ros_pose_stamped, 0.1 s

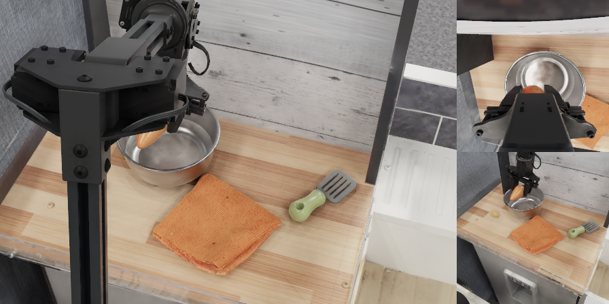R 360 101 69, -2 16 -99, 3 -99 -16, 30. Camera -170 -163 684, 62 21 -76, 32 -95 0
pose: {position: {x: 0.3603, y: 0.1011, z: 0.0686}, orientation: {x: -0.996, y: -0.017, z: 0.007, w: 0.082}}
gripper: {position: 0.0298}

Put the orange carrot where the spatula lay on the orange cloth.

pose: {position: {x: 0.3625, y: 0.1005, z: 0.0744}, orientation: {x: -0.997, y: -0.016, z: -0.004, w: 0.075}}
gripper: {position: 0.0163}
